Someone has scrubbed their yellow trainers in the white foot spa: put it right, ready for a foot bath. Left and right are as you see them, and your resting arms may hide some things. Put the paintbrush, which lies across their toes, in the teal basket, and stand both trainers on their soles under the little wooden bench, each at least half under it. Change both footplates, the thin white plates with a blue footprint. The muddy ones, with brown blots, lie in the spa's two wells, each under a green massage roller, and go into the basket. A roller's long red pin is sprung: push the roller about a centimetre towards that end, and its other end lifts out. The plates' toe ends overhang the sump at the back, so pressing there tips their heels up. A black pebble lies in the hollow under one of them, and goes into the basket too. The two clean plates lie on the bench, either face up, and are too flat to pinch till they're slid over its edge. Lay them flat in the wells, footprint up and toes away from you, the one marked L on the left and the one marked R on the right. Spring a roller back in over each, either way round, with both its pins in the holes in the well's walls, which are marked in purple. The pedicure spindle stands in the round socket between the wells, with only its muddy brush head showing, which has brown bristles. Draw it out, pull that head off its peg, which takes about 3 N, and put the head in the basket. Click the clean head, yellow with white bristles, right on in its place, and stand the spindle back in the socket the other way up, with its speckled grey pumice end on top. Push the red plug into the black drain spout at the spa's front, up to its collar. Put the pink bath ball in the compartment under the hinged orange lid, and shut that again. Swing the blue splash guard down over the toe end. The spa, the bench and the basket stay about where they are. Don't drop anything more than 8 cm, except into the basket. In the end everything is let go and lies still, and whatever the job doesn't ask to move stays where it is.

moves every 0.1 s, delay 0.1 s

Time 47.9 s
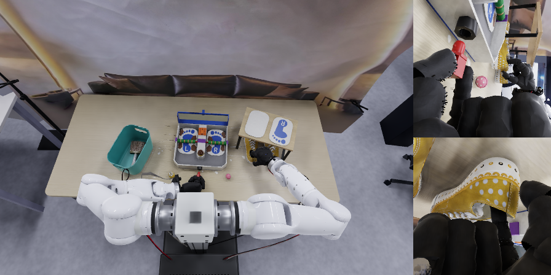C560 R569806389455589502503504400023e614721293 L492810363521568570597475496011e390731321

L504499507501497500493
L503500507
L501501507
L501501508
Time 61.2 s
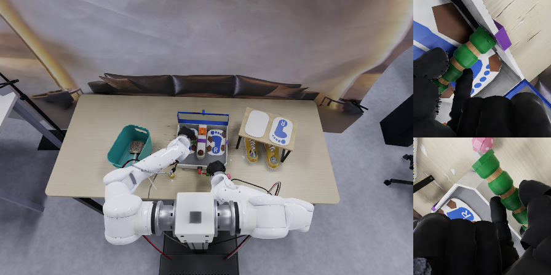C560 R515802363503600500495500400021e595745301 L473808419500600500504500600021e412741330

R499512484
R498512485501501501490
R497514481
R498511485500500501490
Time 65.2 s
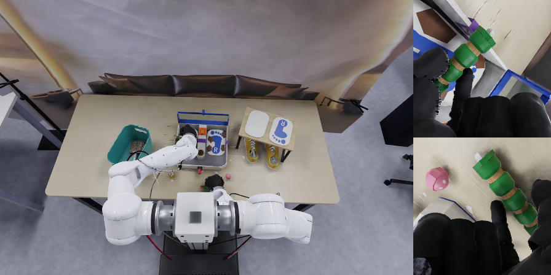C560 R514815351500600500496500400035e593748291 L471800419473596500504501600021e415737336

L507467474501501495490
L509476466500501495490
L509483465500501495490
L508488465499501495490
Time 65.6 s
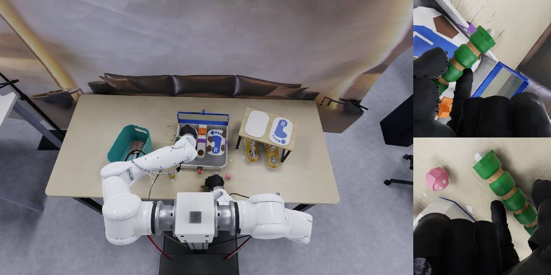C560 R514815351500600500496500400035e593748291 L474789409479598501504500600021e409735334

L506493477
L503498476500500498490
L501501468500500497490
L502504460499501496490
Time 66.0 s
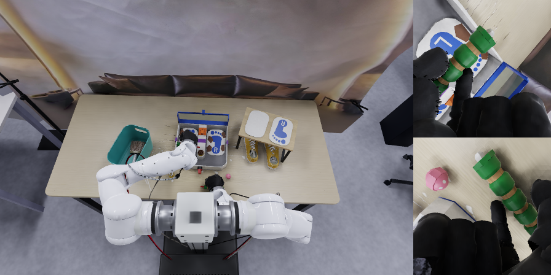C560 R514815351500600500496500400035e593748291 L476786399484599502504499600021e405736331

L501502475499501497490e492507486
L499508475499501497490e492508484
L496511471500500497490
L495516463498500497490
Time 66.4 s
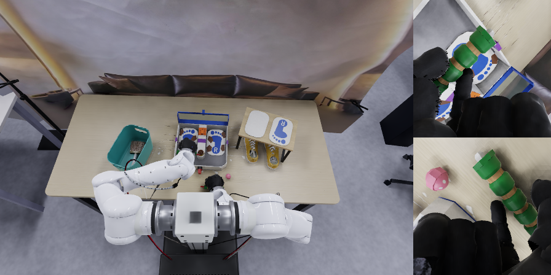C560 R514815351500600500496500400035e593748291 L476787388488599502504499600021e401738325

L497511475
L496513477499501498490
L494517474500500497490
L491523466499500497490
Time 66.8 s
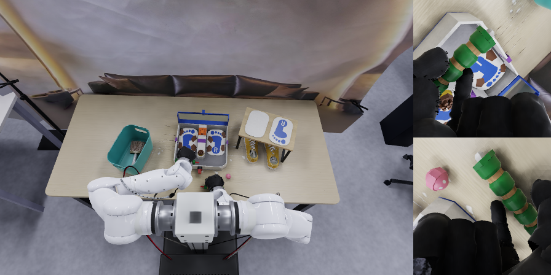C560 R514815351500600500496500400035e593748291 L474792378492600501504499600021e397739319

L495515477
L494516477499501499490
L493518475500501498490
L490524467498500498490e489504471
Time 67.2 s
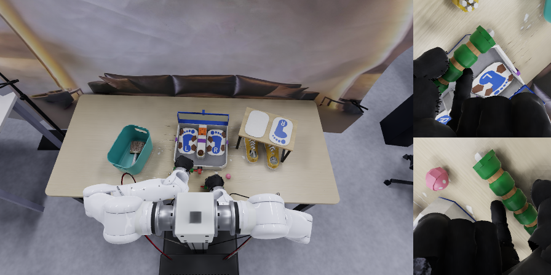C560 R514815351500600500496500400035e593748291 L472799369495600502504498600021e393740312

L494515478e494505477
L495514480498500498490
L495514483
L493516480499500499490
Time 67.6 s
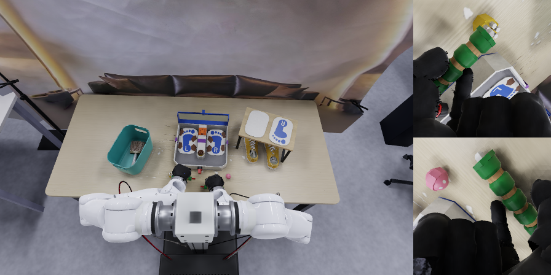C560 R514815351500600500496500400035e593748291 L470805360498600501505499600021e391741304

L495514483e496503481
L496511487500500499490e497503481
L497510491
L498510496
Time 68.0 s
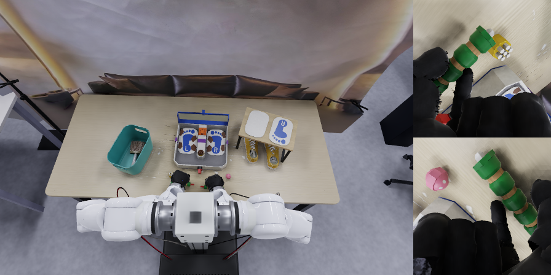C560 R514815351500600500496500400035e593748291 L468810354500600501505499600021e390742298

L499509498
L500508498
L500507498e503505488
L500507498e503506486
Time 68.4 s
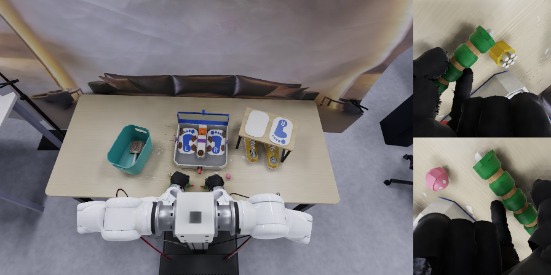C560 R514815351500600500496500400035e593748291 L468813354500600501505499600021e390743297

L500507498
L500505499
hold
L500500499500500500520
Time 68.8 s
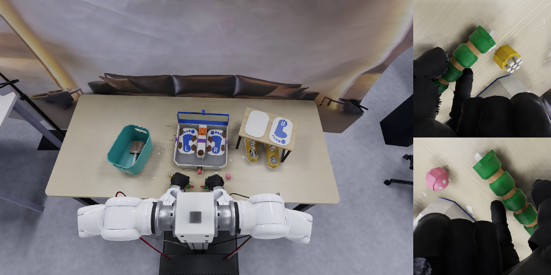C560 R514815351500600500496500400035e593748291 L468815354500600500505500600021e391744294

L501500499499500500520
L501500499499500500514
hold
hold
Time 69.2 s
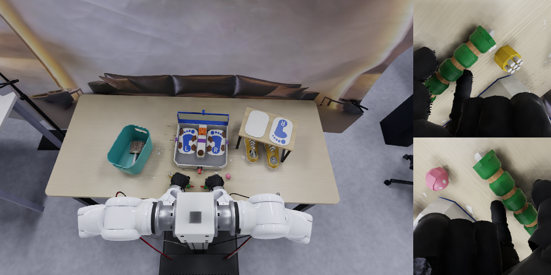C560 R514815351500600500496500400035e594748291 L468815354500600500504500600033e391744294

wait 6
R500492500
R500483500
R502473508500497500511
R504469516499493499511
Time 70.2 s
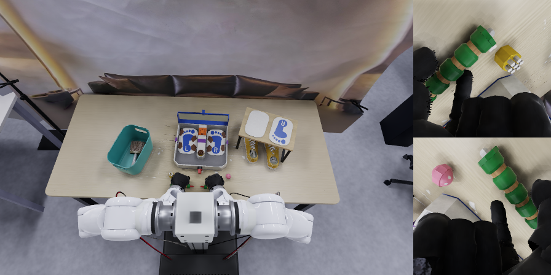C560 R514811351501600499497499400037e595747292 L468815353500600500504500600034e391744294

R504475516500494499506 Le500502492
R506479522500492499519 L500494500e499500491
R507482526498488498519 L499488499
R509481531501489498510 L499487500
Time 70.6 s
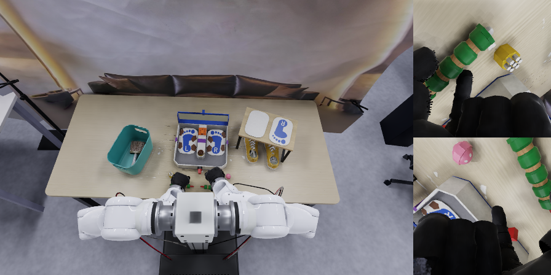C560 R515802357502600496509496401057e599742297 L468814353500600499504501600034e391745293

R508483531500489498517 L505484505502501499500
R509484533498488497516 L511478509504502497500
R511484536499490496509 L513477510505502497500
R512486537499491495511 L519482514506503496500
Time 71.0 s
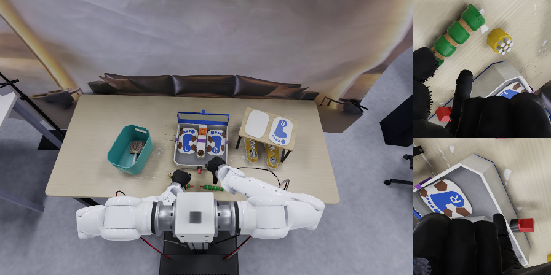C560 R517796369506600494526492404077e602737305 L470806355502600502506497600034e391744293

R511490537498490495510 L525487518507503495500
R511489541499491495505 L527488520507503494500e515512501
R507492528500495497500 L517493513505502497500e510508498
R506494527499495497505 L516494513505502497500
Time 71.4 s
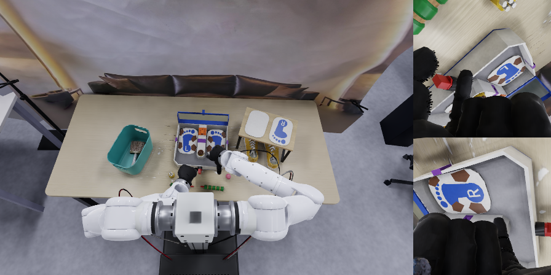C560 R521793382514599493538488409086e601735313 L480801362509599511509488599034e395747295

R507497530497492496505 L522493516506503496500
R510494539498492495500 L527489520507504495500
R507495527499496496500e490501516 L517494513505503497500
R506496527499496496500e488502517 L517495514505503497500
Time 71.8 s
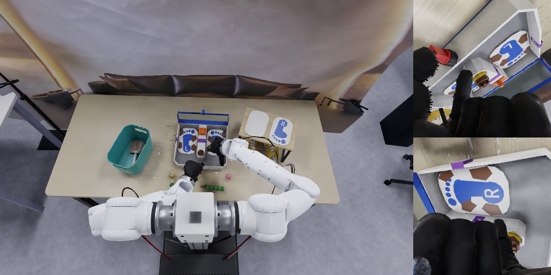C560 R523791394521597491547482414090e598734321 L488797368516597519513479597034e400750297

R507499531497494495500 L523495517507504496500
R510497539497494494500 L528493520508504496500
R506497526498496496500 L517498512505502498500
R505498525498496496500 L517500513505503498500
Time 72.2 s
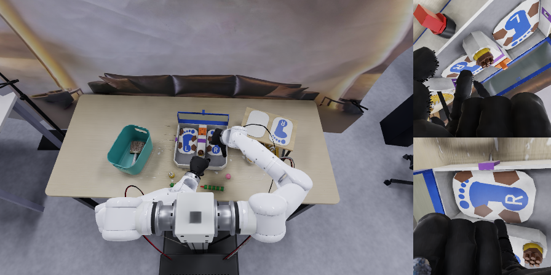C560 R526790405529595490552476418090e592733329 L497794375522594527516469594034e405753301

R507500530497494495500 L523500518507505498500
R509498538497494494500 L528500522509505498500
R507498525499497496500 L518501514506503499500
R505498522499497496500 L515504511505503500500
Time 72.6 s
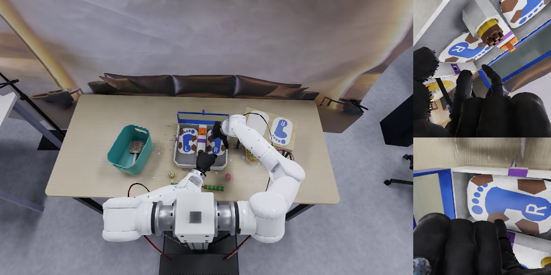C560 R528790417536593489557469424090e585730338 L506793382527590535520459589034e411755304

R506501522498495495500 L517505513506504500500
R505498524498496496500e486481522 L517505513505504500500
R506499520498497497500e489480519 L513505511504503500500
R507499517499497496500 L510504508503502500500
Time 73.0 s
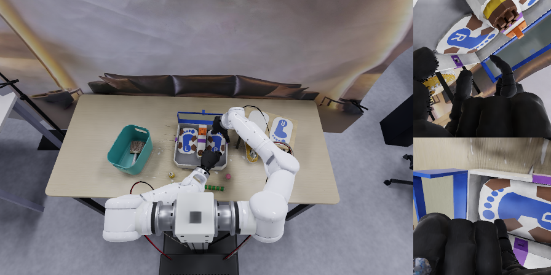C560 R529790425541591489560464428090e579726344 L512794388529587541524452585034e416756307

R505499512499498497500 L507504506502502500500
R502500509 L506503505502502500500
R502500508499499498500e495486509 L506503504
R502500507e496484510 L506503503502501501500
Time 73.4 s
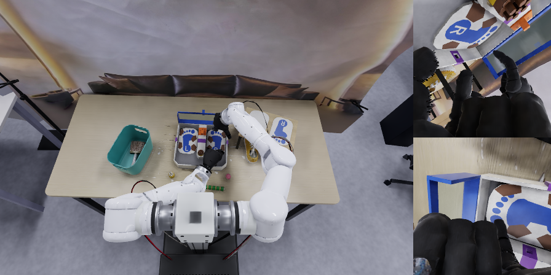C560 R530790430544589489561462431090e576722348 L515795390530585543526449582034e419756309

R504498509500498497500 L506503503
R504500508 L505503504502502500500
R502500506 L504502503
R502500503 L501503502
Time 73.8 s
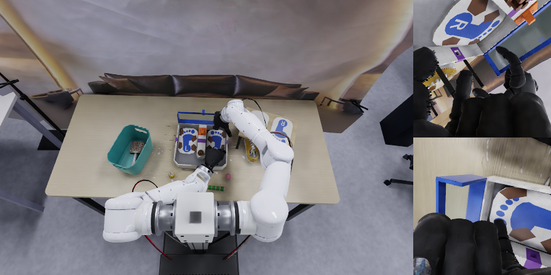C560 R531790433546588490561460432090e573718351 L518795392531584545527447580034e421756310

Re499493503
Re500494503
R503500501
R502500501
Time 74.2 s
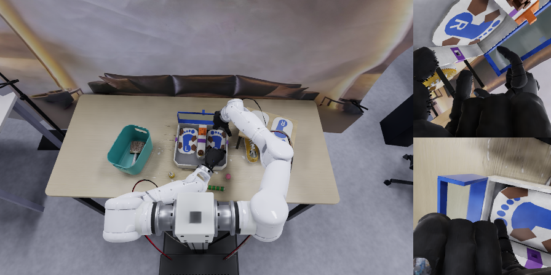C560 R531790433546588489562460432090e573716352 L518796392531584545528447580034e421756310

hold
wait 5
R500506500
R500512499
R500519497
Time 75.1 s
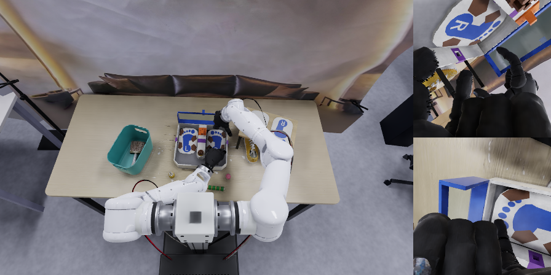C560 R532791434546588490561460432090e573716352 L518796392531584544528447580034e422757310

R498522496
R499518497e494499503
R498514497e495497503
R501510499
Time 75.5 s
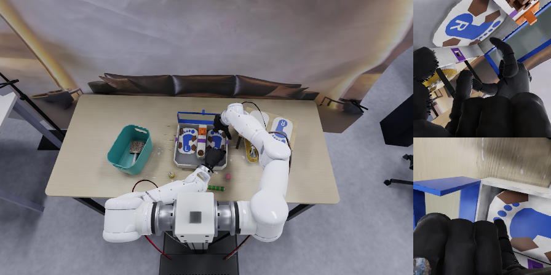C560 R531798433546588489561460432090e571717352 L518796392531584545528447580034e422757310

R499509499
R499509499
R498510499
R498509499
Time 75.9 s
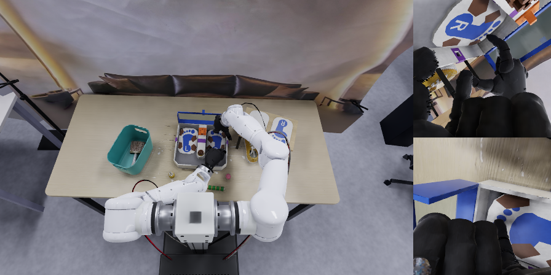C560 R532801433546588490561460432090e570717353 L518796392531584545528447580034e422757310

R498508499
R499508499e494497503
R499507499e494496503
R500503500
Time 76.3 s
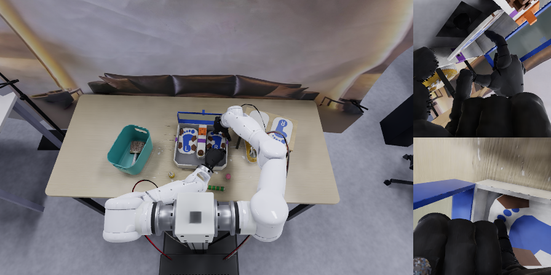C560 R532803433546588489561460432090e568718353 L518796392531584545528447580034e422757310

hold
R498501499
R498501499
R498501499
R498501499
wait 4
L500504506
L500508512498500500500
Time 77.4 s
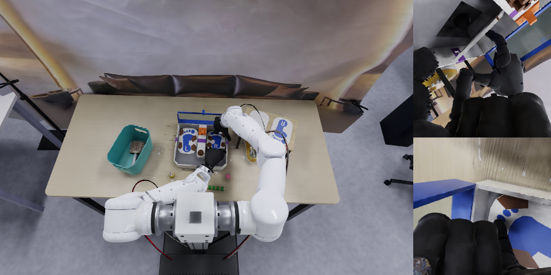C560 R532804433546588490561460432090e567717354 L518796392531584545528447580034e422757310

L499509518497500501500
L500507518498500501500
L500506516498500500500
L500504509
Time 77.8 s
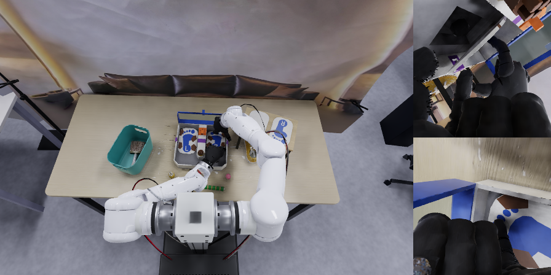C560 R531804433546588490561460432090e567717354 L518800398531586541529450582034e424756313

L499502509
L501502508
L500502509
L500502508
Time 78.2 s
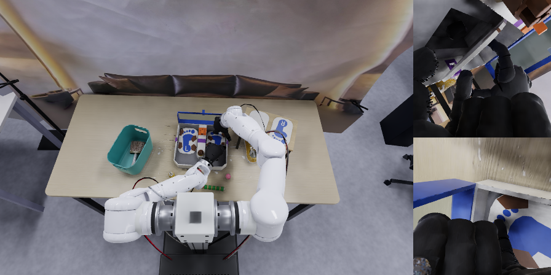C560 R531804433546588490561460432090e567717354 L518801401531586541529451582034e426756314

L500502507
L500502507
L500502507
L500501505
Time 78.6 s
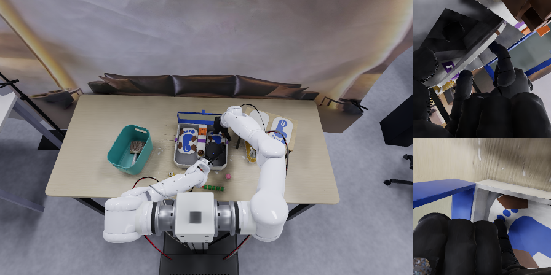C560 R531804433546588490561460432090e567717354 L518802404531586541529451582034e427756315

L500499502
L500499501500500500465
L500499501500500500465
L500500500500500500491
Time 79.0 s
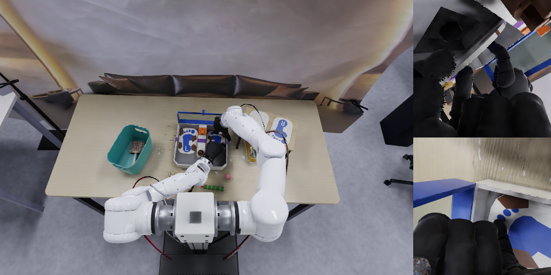C560 R531804433546588490561460432090e567717354 L518802405531586541529450582013e428756316

L500501500500500500491
L500501500500500500491
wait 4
R500492500
R500483500
R501470499
R503460502502500501500
